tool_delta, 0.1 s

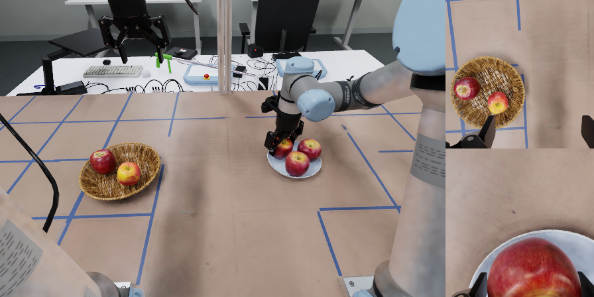R 203 591 633, 0 100 0, 84 0 54, 88. L -199 249 592, 1 100 7, 100 -1 -3, 88. Camera 625, -1 68 74, 100 1 0

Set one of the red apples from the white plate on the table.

R501501498500500500460
